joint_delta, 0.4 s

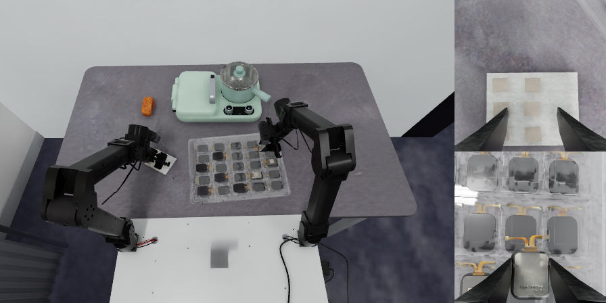R joints 10 110 76 -51 -24 -87, 347 -180 48, -2 41 -91, 99 10 2, 33. L joints -8 84 42 -22 8 19, 308 235 43, 36 -19 -91, -48 -88 -1, 45. Camera -145 -11 916, 48 -3 -88, -3 -100 2

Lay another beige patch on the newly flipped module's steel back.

R500502504487493506493 L500500500500500500501
